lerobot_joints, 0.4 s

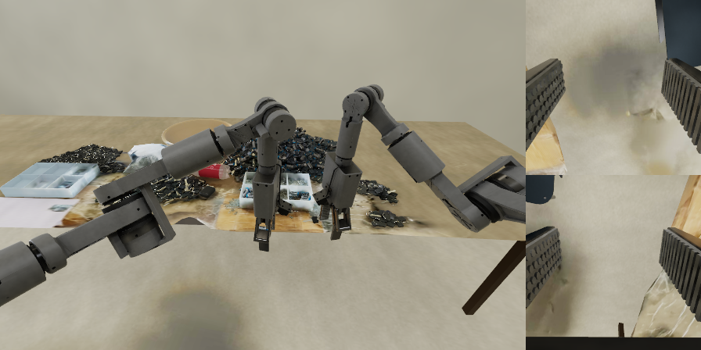R joints -29 80 73 -82 48 125 -53, 529 -174 99, 1 0 -100, 98 19 1, 62. L joints -3 109 -51 -50 -62 109 28, 493 -11 98, -1 -1 -100, -97 22 0, 63. Torso joints 51. Base. Camera 55 -1 574, 83 0 -55, 1 -100 0
{"right_j1.pos": -28.9, "right_j2.pos": 79.7, "right_j3.pos": 73.1, "right_j4.pos": -82.2, "right_j5.pos": 48.4, "right_j6.pos": 124.6, "right_j7.pos": -52.7, "right_grip.pos": 77, "left_j1.pos": -3.0, "left_j2.pos": 108.8, "left_j3.pos": -50.6, "left_j4.pos": -49.9, "left_j5.pos": -61.9, "left_j6.pos": 109.1, "left_j7.pos": 28.3, "left_grip.pos": 78, "t1.pos": 51.1, "forward.pos": 0.0, "left.pos": 0.0, "turn_left.pos": 0.0}

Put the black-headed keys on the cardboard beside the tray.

{"right_j1.pos": -28.9, "right_j2.pos": 79.7, "right_j3.pos": 73.1, "right_j4.pos": -82.2, "right_j5.pos": 48.4, "right_j6.pos": 124.6, "right_j7.pos": -52.7, "right_grip.pos": 77, "left_j1.pos": -3.0, "left_j2.pos": 108.8, "left_j3.pos": -50.6, "left_j4.pos": -49.9, "left_j5.pos": -61.9, "left_j6.pos": 109.1, "left_j7.pos": 28.3, "left_grip.pos": 77, "t1.pos": 51.1, "forward.pos": 19.2, "left.pos": 2.5, "turn_left.pos": 0.0}
